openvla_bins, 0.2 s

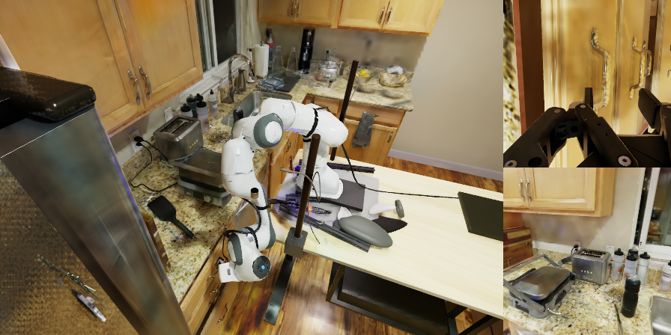R -124 445 1102, -46 36 81, 74 65 13, 46. Camera 964, 0 -77 -64

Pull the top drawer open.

128 128 128 128 128 128 136
